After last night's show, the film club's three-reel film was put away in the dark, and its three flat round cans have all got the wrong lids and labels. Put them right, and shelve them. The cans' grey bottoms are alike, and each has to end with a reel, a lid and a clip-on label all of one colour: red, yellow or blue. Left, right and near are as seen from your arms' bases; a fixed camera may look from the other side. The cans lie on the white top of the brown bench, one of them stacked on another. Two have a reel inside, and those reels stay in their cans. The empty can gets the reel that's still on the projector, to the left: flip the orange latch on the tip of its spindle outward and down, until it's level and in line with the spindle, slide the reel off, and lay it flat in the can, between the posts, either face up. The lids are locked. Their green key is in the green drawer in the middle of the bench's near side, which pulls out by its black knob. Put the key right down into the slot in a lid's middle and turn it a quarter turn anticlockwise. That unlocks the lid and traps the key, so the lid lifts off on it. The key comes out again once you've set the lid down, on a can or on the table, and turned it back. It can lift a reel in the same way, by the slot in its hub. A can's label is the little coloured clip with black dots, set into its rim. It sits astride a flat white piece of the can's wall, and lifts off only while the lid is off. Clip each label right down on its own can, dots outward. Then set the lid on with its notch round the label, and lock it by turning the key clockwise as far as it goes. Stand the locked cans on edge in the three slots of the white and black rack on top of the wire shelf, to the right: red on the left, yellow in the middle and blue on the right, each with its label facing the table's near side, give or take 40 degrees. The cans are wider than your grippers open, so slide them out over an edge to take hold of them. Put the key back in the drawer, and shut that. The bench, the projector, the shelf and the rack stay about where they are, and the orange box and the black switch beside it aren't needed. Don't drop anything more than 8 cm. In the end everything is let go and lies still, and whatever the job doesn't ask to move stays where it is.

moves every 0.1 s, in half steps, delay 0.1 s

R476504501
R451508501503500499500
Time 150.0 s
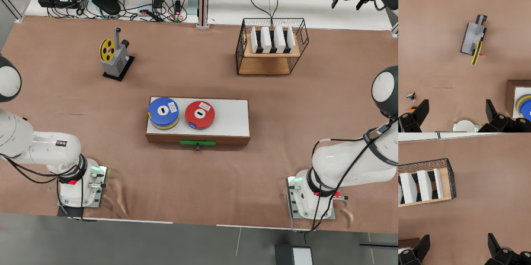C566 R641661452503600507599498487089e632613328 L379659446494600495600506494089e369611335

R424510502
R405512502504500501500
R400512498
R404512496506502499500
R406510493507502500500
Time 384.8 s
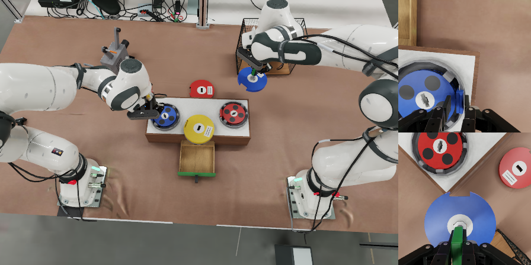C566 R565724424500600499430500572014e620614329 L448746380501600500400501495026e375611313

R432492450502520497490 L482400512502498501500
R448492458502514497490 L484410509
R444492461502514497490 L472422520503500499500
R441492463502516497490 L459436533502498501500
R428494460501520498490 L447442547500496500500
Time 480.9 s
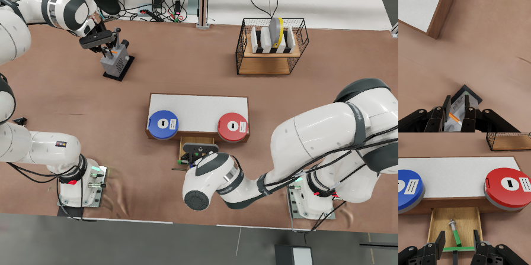C566 R503735331507576565600497493048e598618308 L402707436500600500408500461026e371610322

R470546458517494504500e436536510
R470550458518494505500e431540510
R468558455517494507500
R468546465514494507500
R468554472516494506500
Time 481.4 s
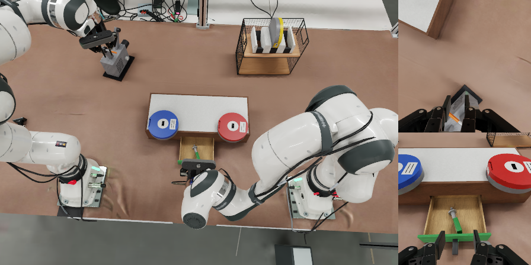C566 R502748324507571570600497493048e586624309 L402707436500600500408500461026e371610322

R469552477516494506500
R469550477516494506500
R471542478514494507500
R472532488513494509500
R473522494513492509500
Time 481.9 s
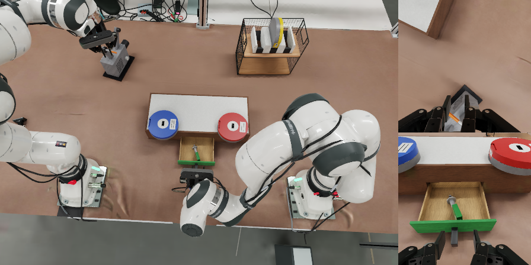C566 R501761321509567574600496492048e575632309 L402707436500600500408500461026e371610322

R472514498512492508500
R475508498512492508500
R473504497511492509500
R474502495511492509500
R476500493509492508500
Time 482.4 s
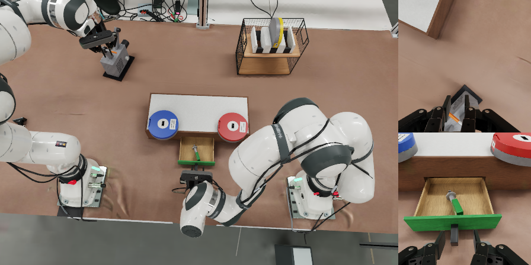C566 R501767323509565575600496492048e571637309 L402707436500600500408500461026e371610322

R476500493509492508500e493508478
R476498493509492508500e494506477
R475494491509492508500
R475492483506492509500
R476490482503492509500
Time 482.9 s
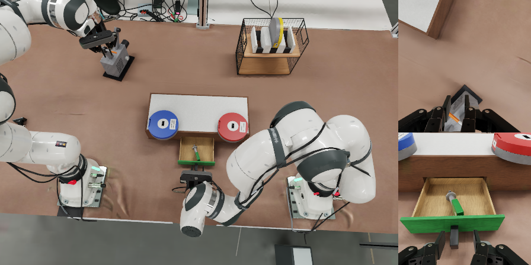C566 R501769324509563577600496491048e569638307 L402707436500600500408500461026e371610322

R477490485502492508500
R478488486502492508500
R478488486502492508500
R480490487503492507500
R486492488501494506500
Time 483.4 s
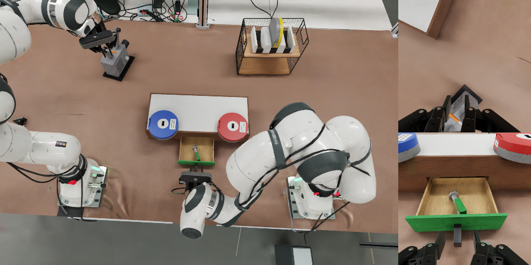C566 R499769323507562578600498493048e569639307 L402707436500600500408500461026e371610322

R493496493
R498496496
R502498501
hold
R503498502
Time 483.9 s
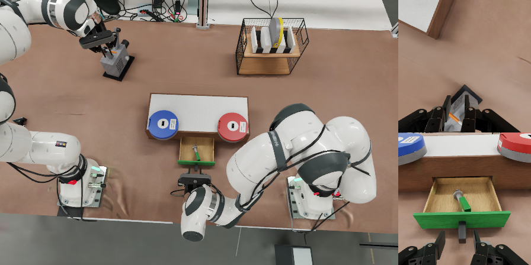C566 R498768322504562579600500495048e569638306 L402707436500600500408500461026e371610322

R503498502
R503498502
R503498502
R503498502
R503498502
R503498502
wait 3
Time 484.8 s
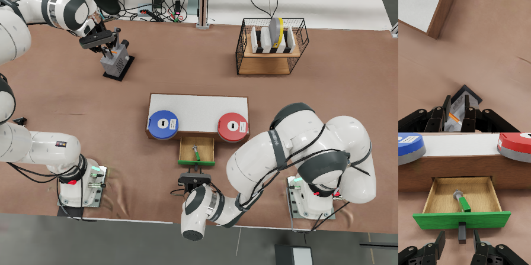C566 R498768322504562578600500495048e569638306 L402707436500600500408500461026e371610322

hold
hold
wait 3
R501502506
R502504511503500499500
R503504517
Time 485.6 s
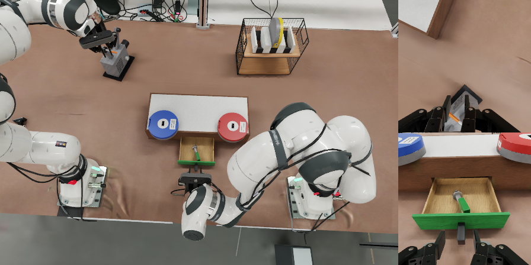C566 R498768322504562578600500495048e570638306 L402707436500600500408500461026e371610322

R504506519506500499500
R504506522506500499500
R503508524507500500500
R503508524507502500500
R502508518507502500500
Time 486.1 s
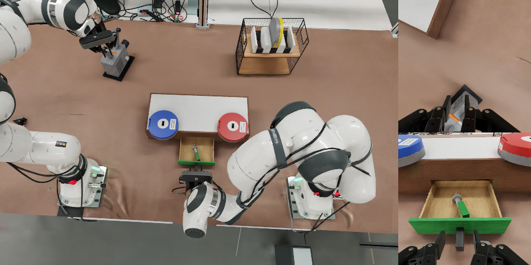C566 R499768325503560580600500496048e570638307 L402707436500600500408500461026e371610322

R502506518e496506485
R501506520e496504485
R500506522
R499506519
R499504516
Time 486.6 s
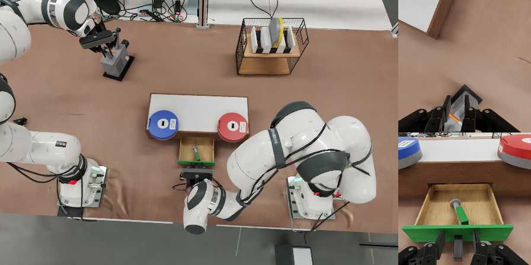C566 R500769329504559581600500495048e569638307 L402707436500600500408500461026e371610322

R499502519
R500500522
R501500524
R499500526
R499498526
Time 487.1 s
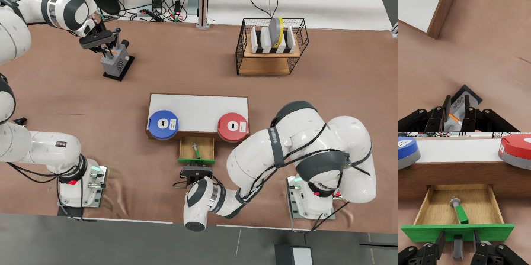C566 R500770332504559581600500495048e569638307 L402707436500600500408500461026e371610322

R501498527e503496488
R500498529e503496488
R500496529
R499494526
R501494524
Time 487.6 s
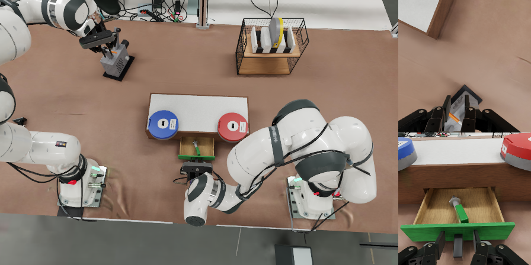C566 R500770336504559580600501495048e570638308 L402707436500600500408500461026e371610322

R500494522
R501494524
R499494526
R501494527
R500494529
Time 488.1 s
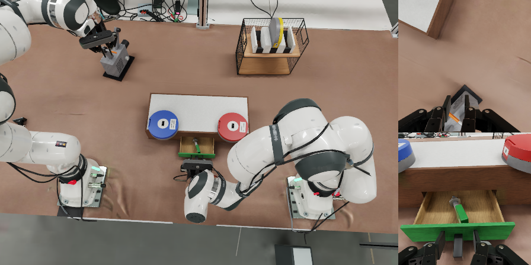C566 R500770339504559581600501495048e570637308 L402707436500600500408500461026e371610322

R500494529
R501494532
R501494532
R501492532e504496493
R501492532e503496492
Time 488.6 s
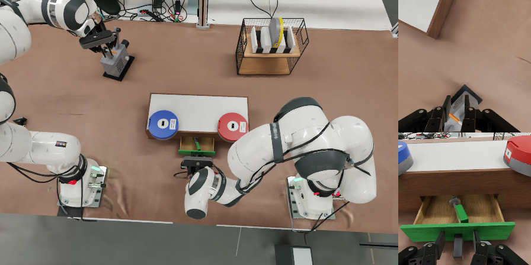C566 R500770342504559581600501495048e570637309 L402707436500600500408500461026e371610322

R500492529
R499492526
R501492524505498496500
R501492524505498496500
R499492526505498496500
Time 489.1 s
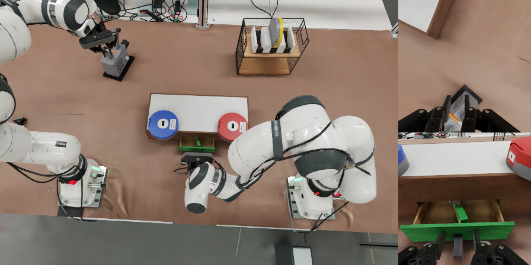C566 R500770346504559581600501494048e571637310 L402707436500600500408500461026e371610322

R498492528
R498492528
R498494528
R498494528
R499494531
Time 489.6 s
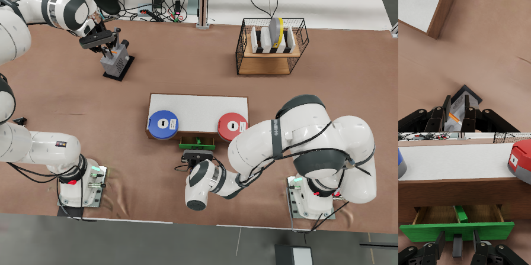C566 R501770350504558581600501494048e571637310 L402707436500600500408500461026e371610322

R499494531
R499494531
R498494532
R498494532
R499494531
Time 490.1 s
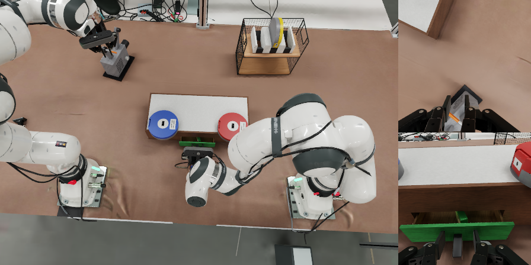C566 R501770353504558581600501494048e571636311 L402707436500600500408500461026e371610322

R499494531
R499494531
R499492531e504496493
R499492531e503496492
R499492531
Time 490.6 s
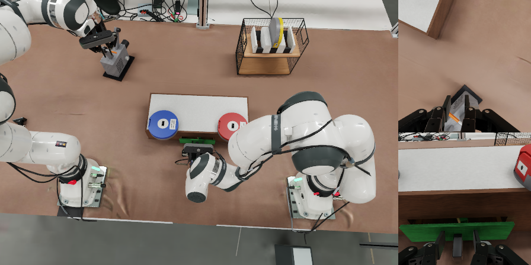C566 R501770357504558581600501494048e571636312 L402707436500600500408500461026e371610322

R498492528
R499492526
R498490528
R498490528
R498490528
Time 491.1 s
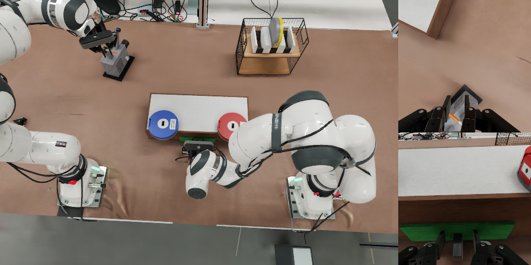C566 R501771359504559580600501495048e572636312 L402707436500600500408500461026e371610322

R498490528
R498490528
R498490528
R498490528
R498490528
R498490528
R498488506
R499484483
R501476455505498496500
R504468428506498494500
R509464417507500493500
R536438421511498483512
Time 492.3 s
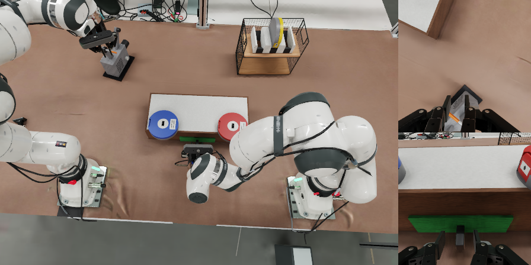C566 R500769353501559581600501498048e573635310 L402707436500600500408500461026e371610322

R560416432515494474512
R585396451516490465513
R602384462517488461500
R614386473517486456500
R621392477518486454500
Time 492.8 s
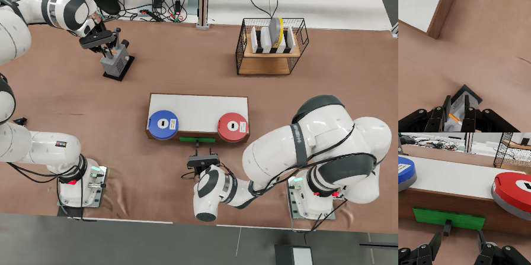C566 R509756342503551586599485506061e581628304 L402707436500600500408500461026e371610322

R619410480517488456500
R608428483515490459500
R591442486512492464500
R564460490508498474500
R553466492507500478500
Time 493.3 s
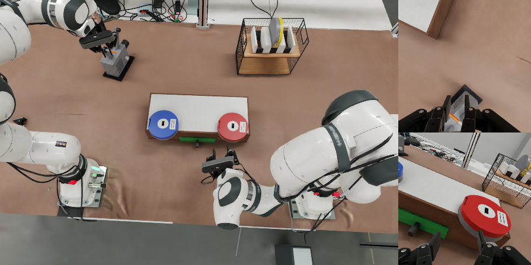C566 R527742340504541591592462513061e595619302 L402707436500600500408500461026e371610322

R547472490506500480500
R544474488506502480500
R540474486505502482500
R535474487504502486500
R532474488504502486500
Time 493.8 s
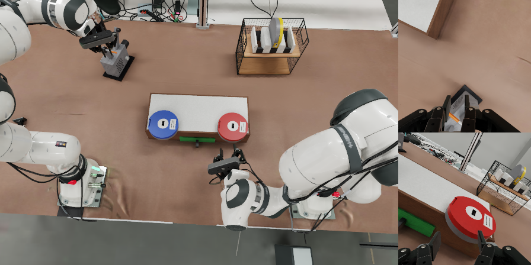C566 R534740340505537593587453514061e599617301 L402707436500600500408500461026e371610322

R532476488503502488500
R530476487503502488500
R530476487503504488500
R523476487500488445500
R518478488496474408500
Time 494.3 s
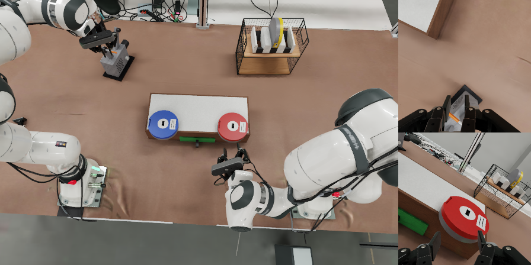C566 R538738340505535594583447516061e601616301 L402707436500600500408500461026e371610322

R513482487495478417500
R511482488495472403500
R511484488494468390500
R511486488495474410500
R509486489494472400500
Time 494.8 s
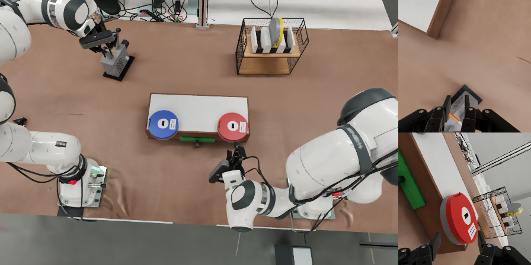C566 R538737340505534594534411531061e602616301 L402707436500600500408500461026e371610322

R509486489492468389500
R509486489493476409500
R507486490494474400500
R507486490493468385500
R504488491491462372500
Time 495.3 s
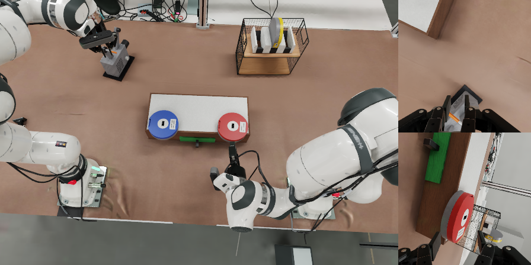C566 R539737340504534594468411533061e602616301 L402707436500600500408500461026e371610322

R504490491493474402500
R502490489492472396500
R502490489492468382500
R502492489492462367500
R502492489495474398500
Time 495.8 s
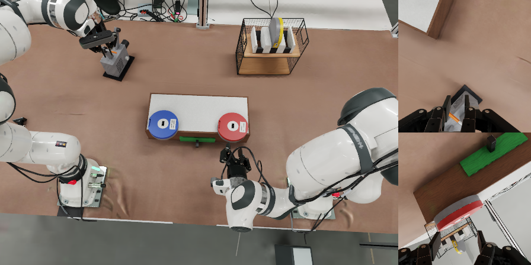C566 R539736340503534594410459518061e602616301 L402707436500600500408500461026e371610322

R502494489494472393500
R501496488493468380500
R501498488493462363500
R501500488493460359500
R501502488494474393500e468512508
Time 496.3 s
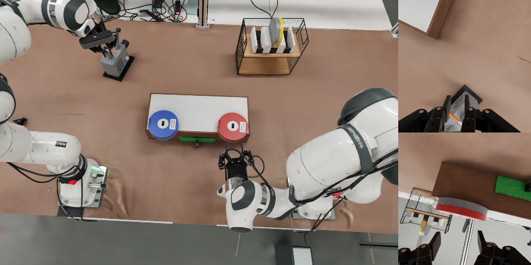C566 R539735340503534594406532491061e602616301 L402707436500600500408500461026e371610322

R501504488495472391500e467512509
R501508488494468379500
R499508490493462363500
R497506491492460360500
R495506489495472396500
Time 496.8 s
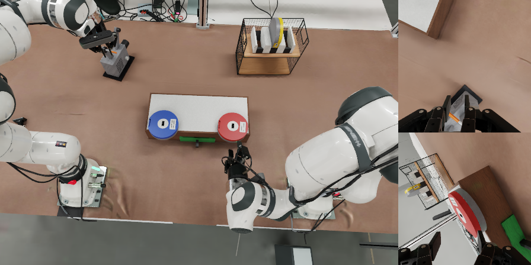C566 R540735340504535594461587470061e601616302 L402707436500600500408500461026e371610322

R495504489497486436500
R498504489499496468500
R497504491499502483500
R498504492501504488500
R498504492501506491500
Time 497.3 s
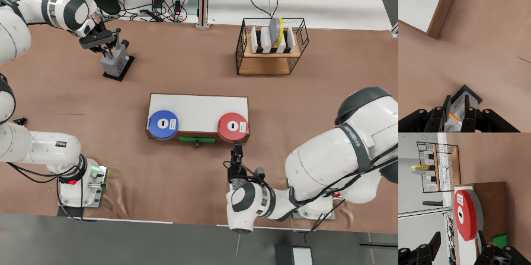C566 R539735339504535594494594465061e601616302 L402707436500600500408500461026e371610322

R498504492501506491500
R497506491500506493500
R497506491499506494500
R499504494
hold
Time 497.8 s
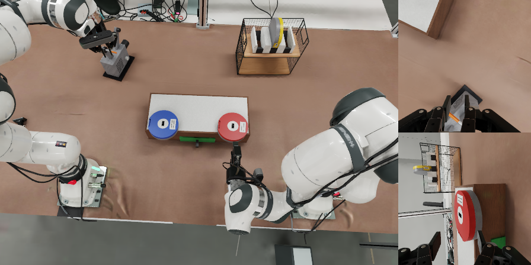C566 R539736339507534594497594466061e599617302 L402707436500600500408500461026e371610322

hold
R503496499
R502496501
R502496501
R502496501
R502496501
R502496501
R502496501
R502496501
R502496501
R502496501
R502496501
R502496501
R502496501
hold
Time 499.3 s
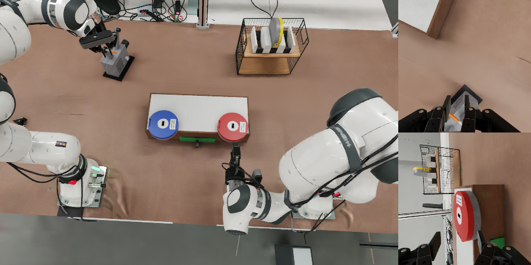C566 R539736338508534594497594466061e598618303 L402707436500600500408500461026e371610322

hold
hold
hold
hold
hold
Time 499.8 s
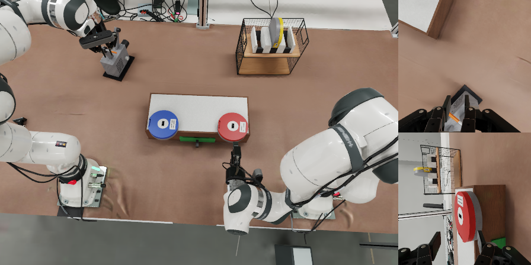C566 R539736339508534594497594466061e597618302 L402707436500600500408500461026e371610322

hold
R498520503513500499500
R497536508527502499500
R496554514541502496500
R484576513550500497500
R477586528550500497500
R474588543547500498500
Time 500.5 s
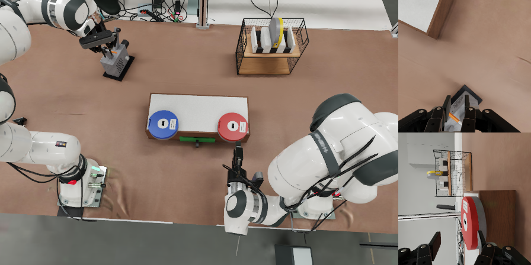C566 R542738341510518598499598482061e588623302 L402707436500600500408500461026e371610322

R476570558534500499500
R478548565523498501500
R480524566514496504500
R485508567508494506500
R485504548506494506500
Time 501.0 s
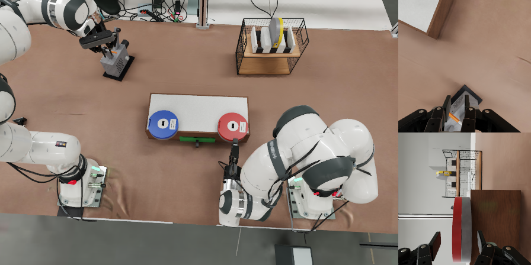C566 R542747351512502599502600498061e571637303 L402707436500600500408500461026e371610322

R488508533504494505500
R491510518502494504500
R489510512502492504500
R489510509502492504460
R489510509502492504460
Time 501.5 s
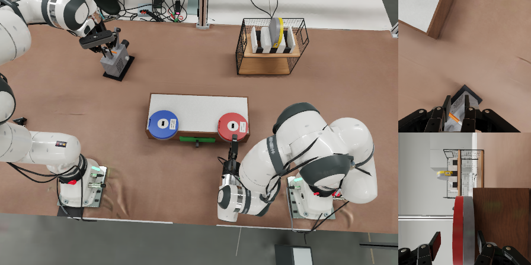C566 R541747355513501599502600499061e570637305 L402707436500600500408500461026e371610322

R493510510502494504460
R497510508501496503460
R498508506502498501468
R498508503502500501468
R497506501500500500468
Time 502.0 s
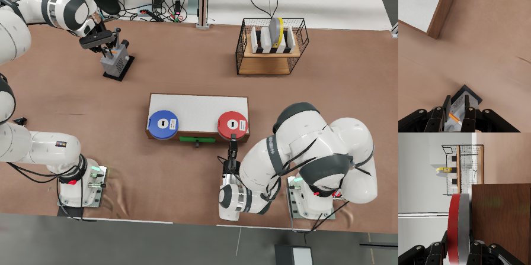C566 R541747356510500600500600500033e570637305 L402707436500600500408500461026e371610322

R498506499
R497506498
R497506498
R497504498
R497486493
R497466491
R496434488
R496404485
R498366482
R505336482
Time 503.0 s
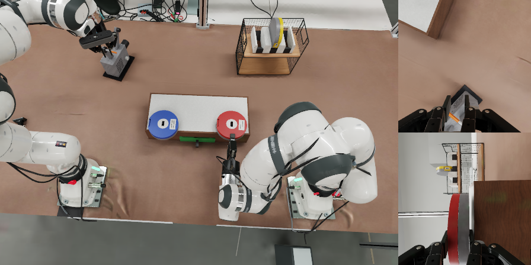C566 R538745355509501600499600499033e572635305 L402707436500600500408500461026e371610322

R519358486
R530392491506504545490
R535430494511506592490
R535458494514506627490
R530472494515506637490
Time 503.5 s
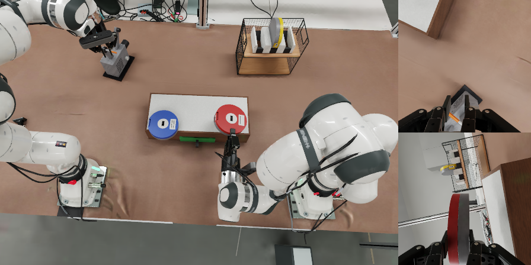C566 R536729354507501600472596501033e584625304 L402707436500600500408500461026e371610322

R526474493511506603490
R523472494511506606490
R522472493511506620490
R522472493514506639490
R520470492513506643490e532480502
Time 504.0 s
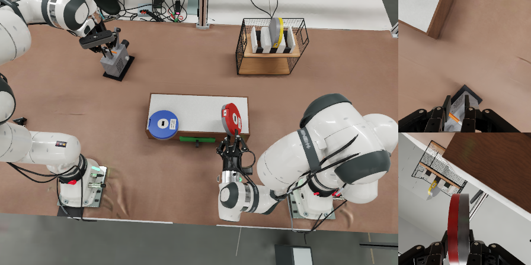C566 R537729354507500600412547506033e584625304 L402707436500600500408500461026e371610322

R520468492510506605490e532480502
R519468493507506608490
R519466496510506622490
R521464497511506639490
R521464497511506642490
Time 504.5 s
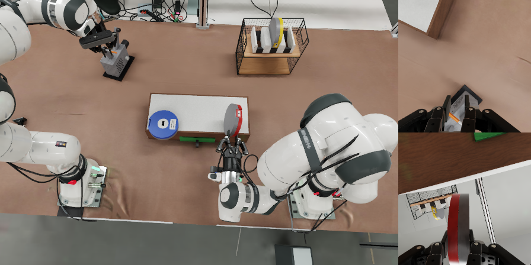C566 R537730354507499600406468507033e584625304 L402707436500600500408500461026e371610322

R521464497507506605490
R524464497507506608490
R524464497510506622490
R526464498507506594490
R526464498504506555490
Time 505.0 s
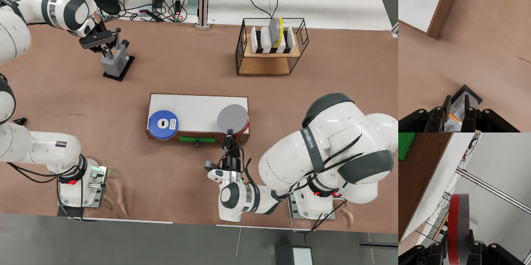C566 R537730354508500600456410503033e585624304 L402707436500600500408500461026e371610322

R524464497502506526490
R524464497501506513490
R524466497500506507490
R524466497499506504490
R519466496
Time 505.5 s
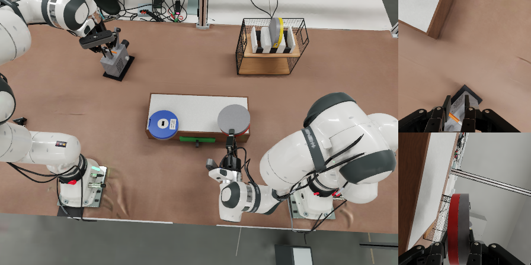C566 R538729354509500600471404503033e586624304 L402707436500600500408500461026e371610322

R512472496
R507480497
R503490499
hold
R497506501
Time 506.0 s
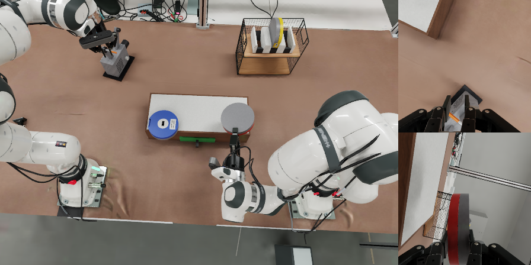C566 R541724353511500599474403503033e591621303 L402707436500600500408500461026e371610322

R494506501
R496506499
R494506498
R494506498505500547490
R496506499509500588490
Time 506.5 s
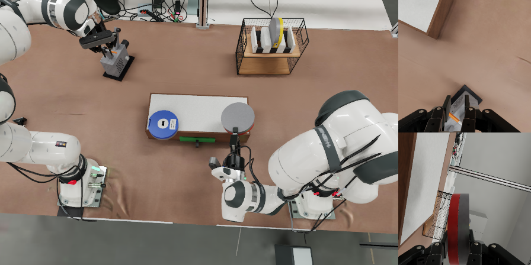C566 R541725353511500599475403503033e591621303 L402707436500600500408500461026e371610322

R496504499510500583490
R496504499512500601490
R497504501513500614490
R498504499512498594490
R500504500512498604490
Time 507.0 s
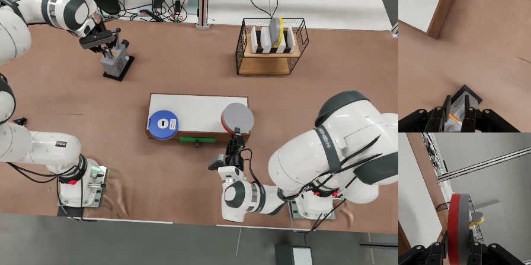C566 R540725353511501599534406497033e591621303 L402707436500600500408500461026e371610322

R500504500514498617490
R500504500511498596490
R510490514500510555490
R518476527487520523490
R527460542477530509490
